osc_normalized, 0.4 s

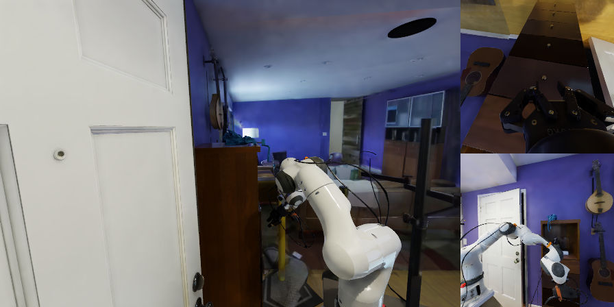R 576 418 -554, -13 67 -73, -91 -37 -18, 50. Camera -611 124 108, 89 43 -14, 43 -90 -4

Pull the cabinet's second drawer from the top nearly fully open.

[-0.033, 0.189, -0.171, 0.003, -0.003, 0.001, 0.08]
